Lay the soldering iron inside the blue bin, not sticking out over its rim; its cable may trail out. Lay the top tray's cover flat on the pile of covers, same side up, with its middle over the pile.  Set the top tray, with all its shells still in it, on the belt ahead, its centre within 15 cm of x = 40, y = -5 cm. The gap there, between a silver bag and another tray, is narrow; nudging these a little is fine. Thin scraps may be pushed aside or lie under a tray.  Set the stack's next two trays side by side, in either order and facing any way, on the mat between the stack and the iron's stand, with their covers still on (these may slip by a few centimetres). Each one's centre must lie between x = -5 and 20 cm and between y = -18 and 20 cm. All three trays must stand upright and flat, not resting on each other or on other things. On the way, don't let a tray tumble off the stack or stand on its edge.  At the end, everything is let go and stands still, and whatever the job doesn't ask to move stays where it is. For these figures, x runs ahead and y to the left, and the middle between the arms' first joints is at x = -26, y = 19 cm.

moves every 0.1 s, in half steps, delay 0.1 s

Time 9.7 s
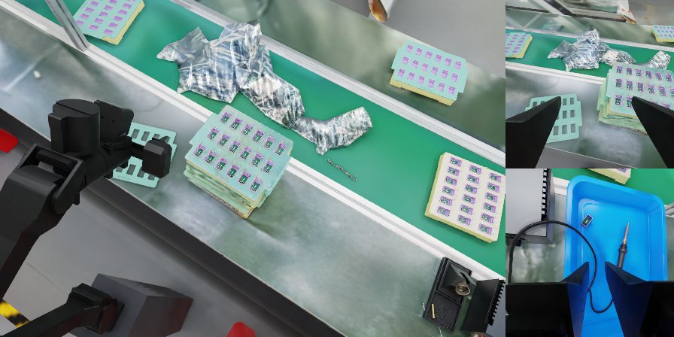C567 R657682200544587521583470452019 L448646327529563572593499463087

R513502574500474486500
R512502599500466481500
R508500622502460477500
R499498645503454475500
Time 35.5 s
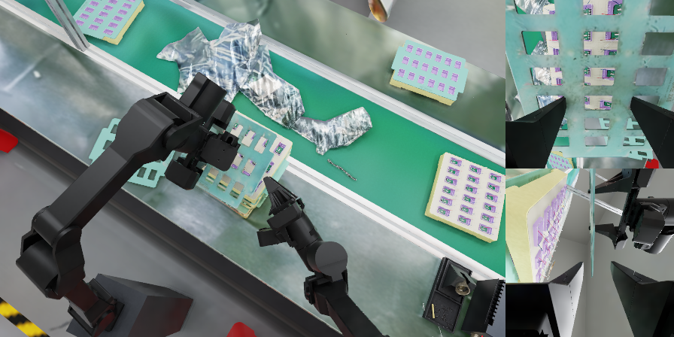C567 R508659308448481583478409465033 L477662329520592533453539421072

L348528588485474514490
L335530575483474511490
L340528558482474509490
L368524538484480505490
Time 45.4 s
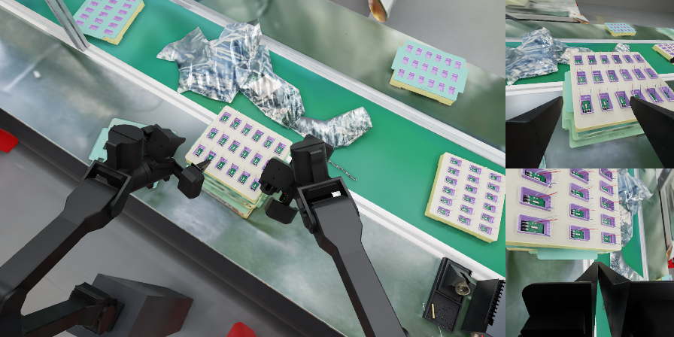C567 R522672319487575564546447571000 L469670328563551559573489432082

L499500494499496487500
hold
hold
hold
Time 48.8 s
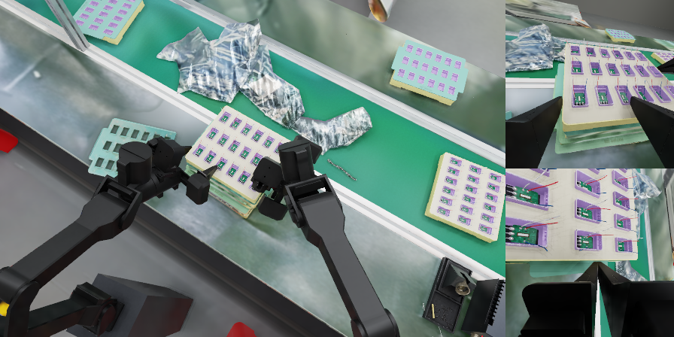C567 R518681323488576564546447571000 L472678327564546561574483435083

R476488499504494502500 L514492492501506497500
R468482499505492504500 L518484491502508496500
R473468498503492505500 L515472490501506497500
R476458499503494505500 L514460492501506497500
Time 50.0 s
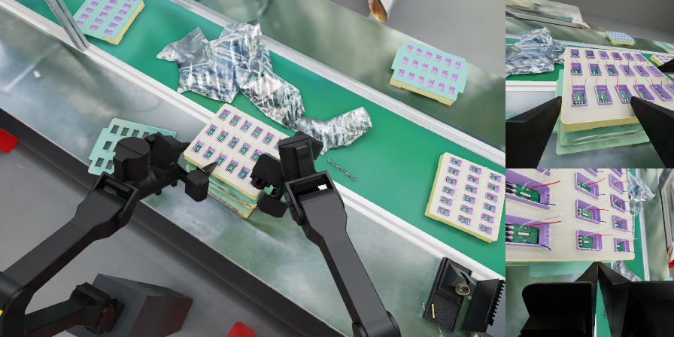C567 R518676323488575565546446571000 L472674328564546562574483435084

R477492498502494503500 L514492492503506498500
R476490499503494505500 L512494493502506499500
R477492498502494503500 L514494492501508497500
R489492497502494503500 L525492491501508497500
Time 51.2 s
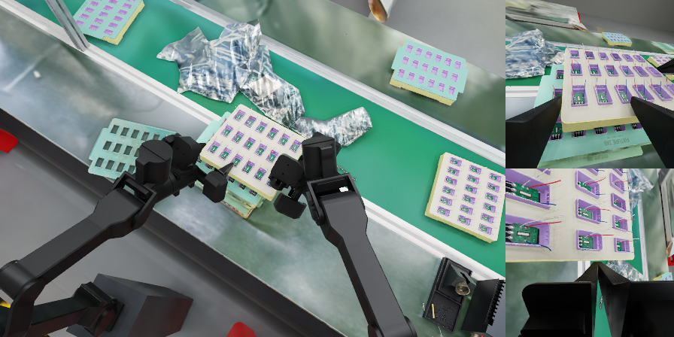C567 R528677323489576564546447571000 L482674327564545562574484435084

R505494497501496502500 L542492488501508497500
R505494497 L543492490501508497500
R506490499502494503500 L542492488500506496500
R506492499502494503500 L544492487501506497500
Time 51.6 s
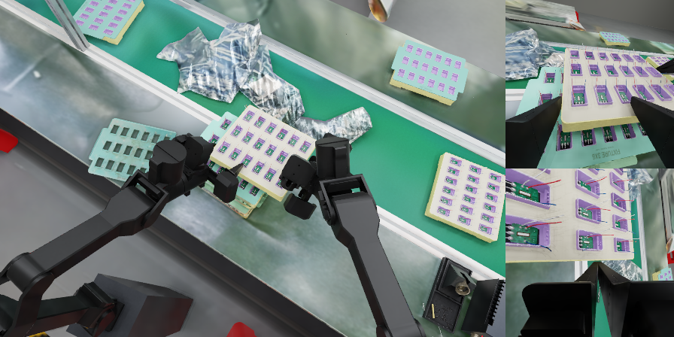C567 R534677322490576564546447571000 L488674327565546561574483435084

R506492499502494503500 L542492488501506497500
R506492499504496502500 L545492488501508497500
R506492499503494501500 L542492488501508497500
R504492500501494502500 L542492488500508496500
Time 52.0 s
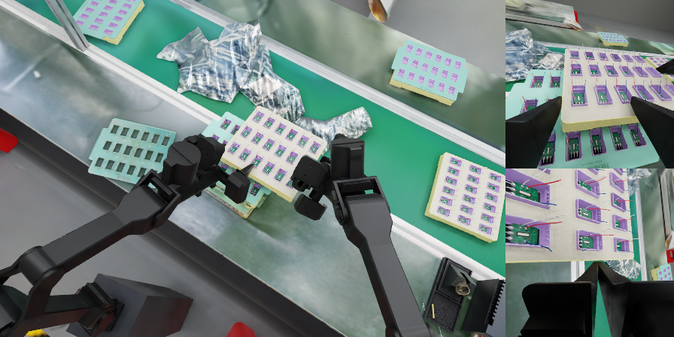C567 R539677322490576564546447571000 L494674327565546561574483434084

R506490501502494503500 L544492487500508496500
R507490500502496503500 L544490487501506497500
R506492499502494503500 L544492487501506497500
R504492500502494503500 L544492487501508497500
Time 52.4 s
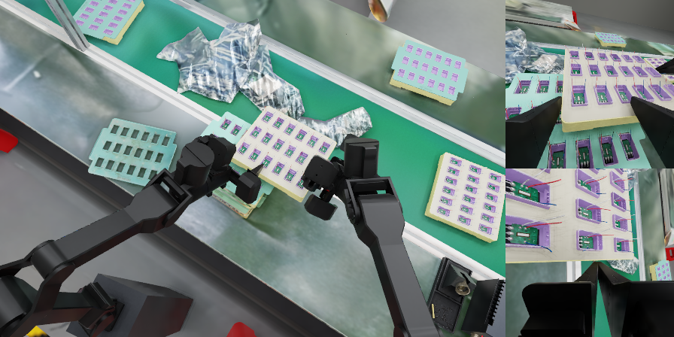C567 R545677321491577564546447571000 L499674326565546561574483434084

R506494499502494503500 L544494487501508497500
R506494499502494503500 L545490486501508497500
R504494500 L543492485500508496500
R504494500501494502500 L542490488500506496500
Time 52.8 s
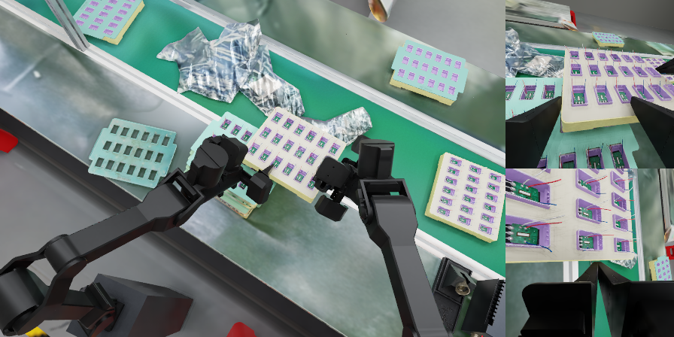C567 R551678321491577563547447571000 L505674326565546560573483434084

R506492501 L544492487501506497500
R508492502 L546490483501508497500
R506492501504496502500 L543492485501508497500
R504494500 L541492486500506496500
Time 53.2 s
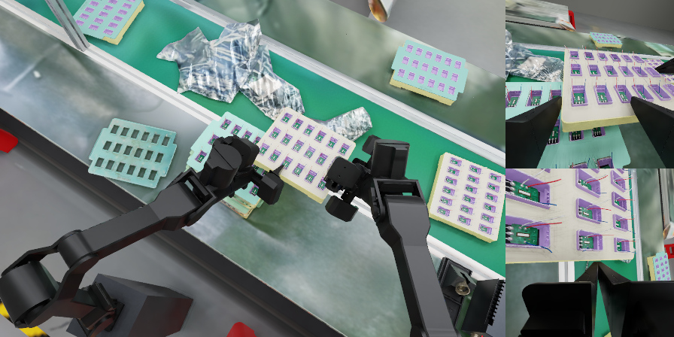C567 R557678321492577563547447571000 L511674326566546560573483433084

R506494501 L543492485500506496500
R508492502501494502500 L545490486501508497500
R504492502501494502500 L541490486501508497500
R506494501 L543490485501508497500
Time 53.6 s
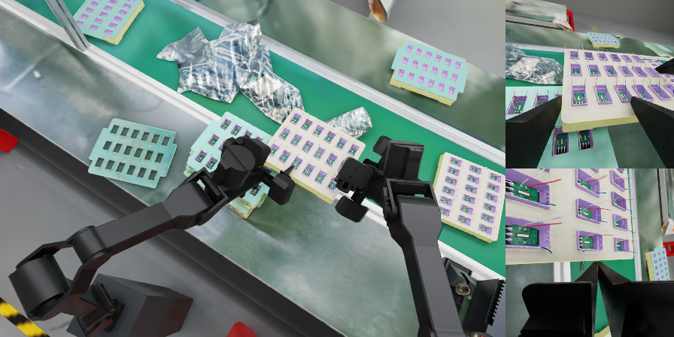C567 R562678320493577563547447570000 L517674326566545560572483433084

R508496502 L543490485501506497500
R507494503501494502500 L546492483501506497500
R507492503 L543492482500508496500
R504492502501494502500 L542492483500508496500
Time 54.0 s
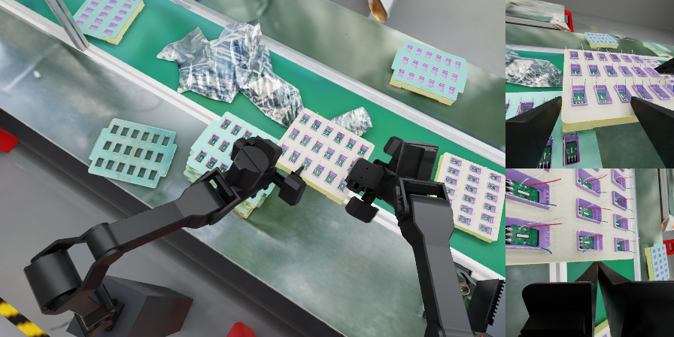C567 R568678320493578563547447571000 L523674325566545560572483433084

R506494501502494503500 L543490485500508496500
R508494502 L544492484501506497500
R505492504504494502500 L542492483501506497500
R505494504 L542492483501506497500
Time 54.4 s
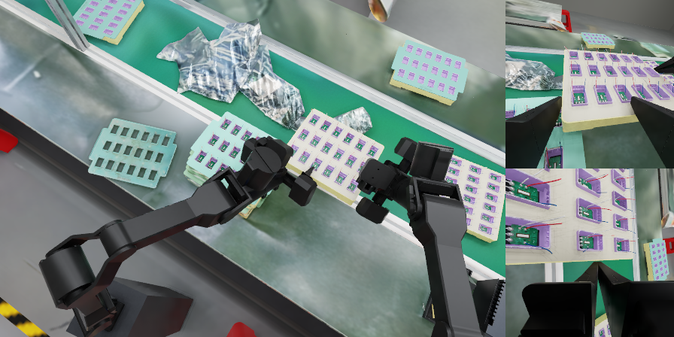C567 R574678319494578563547447571000 L528674325567545559572483432084

R505494504501496502500 L543490485501506497500
R507492503 L545490481501508497500
R504494502502494503500 L542492483500508496500
R504496502502494503500 L542492483500508496500
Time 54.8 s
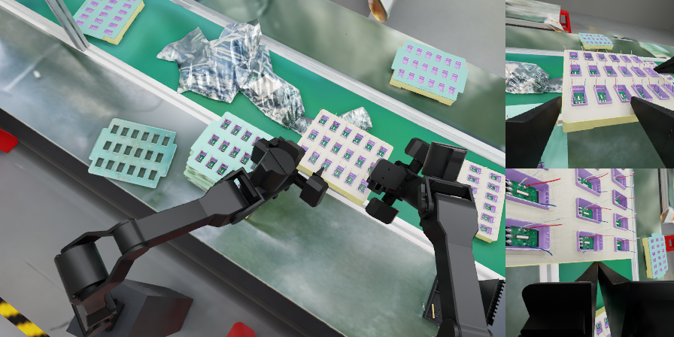C567 R580678319495578562548447570000 L534674325567545559571483432084

R505498504501494502500 L543496482499506498500
R508496505 L543496482499506498500
R505496504504494502500 L540496482500506496500
R503500505504494502500 L540500482500508496500
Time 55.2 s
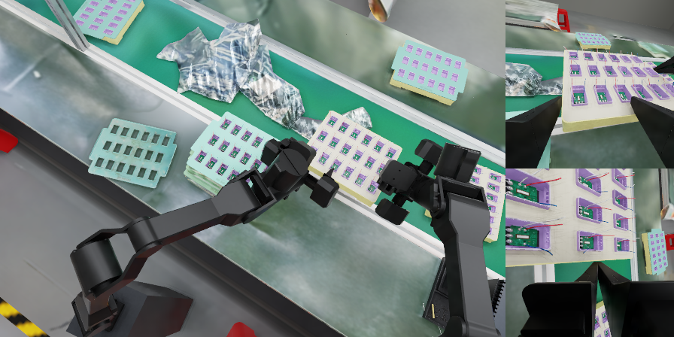C567 R585679319495578562547447571000 L540675325567546559571483432084

R503504505 L540500482501506497500
R505504504 L544500480501506497500
R503502505501496502500 L540500482501506497500
R503502505 L540500482500508496500
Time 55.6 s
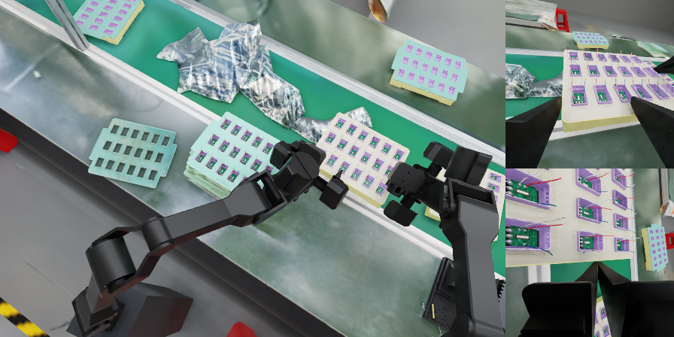C567 R591681318496578562548447570000 L545677324567545559571483432084

R504504507502494503500 L540502482501508497500
R504504507502494503500 L542502481501506497500
R503504505501494502500 L539500480499506498500
R501502506503494501500 L539502480498506497500
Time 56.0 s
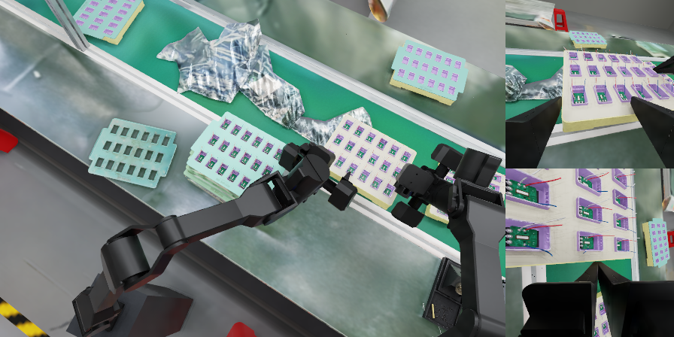C567 R596683318496579561548447570000 L550679324567545558571484431084

R501504506504494502500 L539504480500506496500
R504508507502494503500 L540504482500506496500
R501508506502494503500 L539502480501508497500
R497512507501494502500 L536504482501508497500
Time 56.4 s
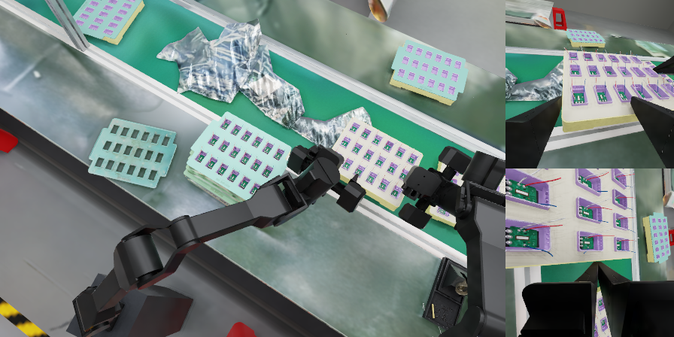C567 R601686318497579561548447570000 L555681324568545558571483431084

R495516508501494502500 L533512482501506497500
R495518508502494503500 L532512480500506496500
R495514508502494503500 L531510478500506496500
R491516508502494503500 L529512482501506497500
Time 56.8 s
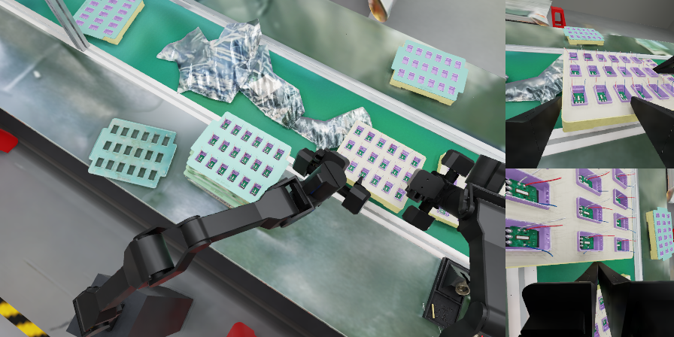C567 R605690318497579561548448570000 L559685324568545558571483431084

R492518510504494502500 L529514482501506497500
R489520509502494503500 L529514482500506496500
R491518508502494503500 L529512479500508496500
R491518508502494503500 L528512480501506497500
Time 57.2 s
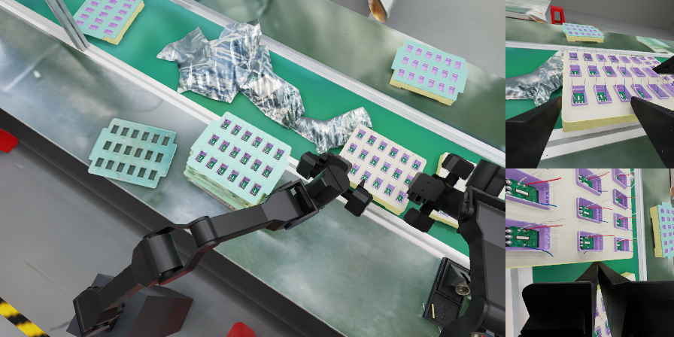C567 R608694317497579561548448570000 L562690324568545558571483431084

R491522508502494503500 L529514479501506497500
R491522508502494503500 L529516479500506496500
R489520509504494502500 L528514480500506496500
R491518508504494502500 L529512479500508496500
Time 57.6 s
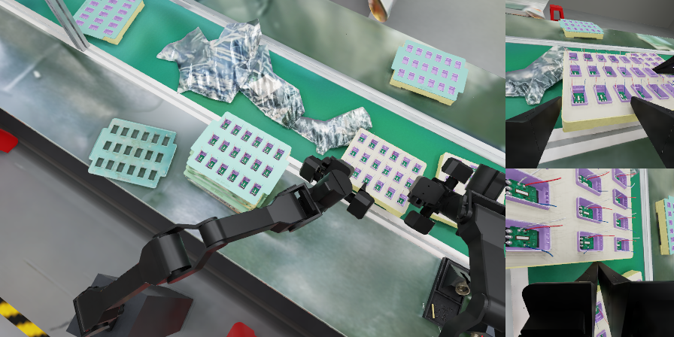C567 R610700317497579561548448570000 L565695323568545558571483431084

R491520508502494503500 L529512482501506497500
R492520510501494502500 L529514482501506497500
R490520511502494503500 L528512480500506496500
R489520509502492503500 L528512480500506496500
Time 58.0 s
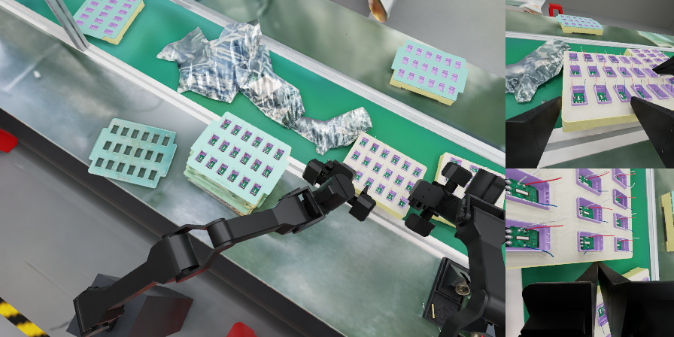C567 R613705317497579561548448570000 L567700323568545558570483431084

R491520508502494503500 L531514481500506496500
R492520510502494503500 L531514481500506496500
R490518511502494503500 L529510479500506496500
R489510521502492503500 L530500488501506497500
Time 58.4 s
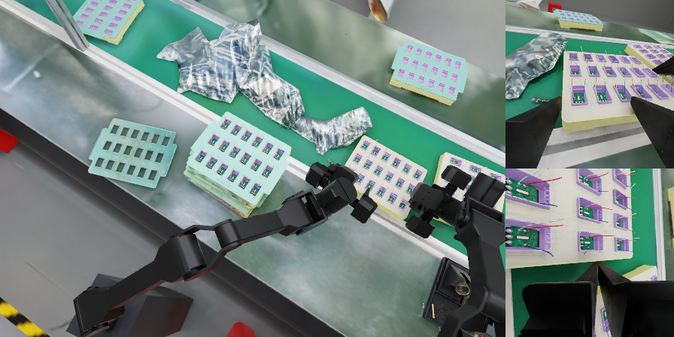C567 R616710317497579561548447570000 L570705323568545558570483431084

R492502529502494503500 L532494499501508497500
R492498536502494503500 L533490503500508496500
R489498531502494503500 L529486501500506496500
R482502521501494502500 L523486488500506496500
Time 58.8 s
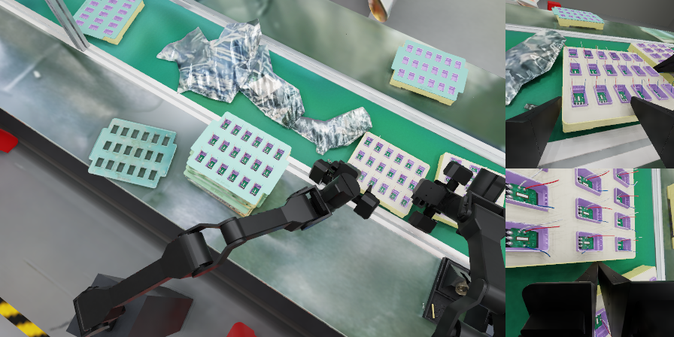C567 R619711321497579561548447570000 L573707327568546558570483431084

R478502514501494502500 L517490482500506496500
R483502506 L510496486501504497500
R490504504501498502500 L506500491500502500500
R492502503 L505500492
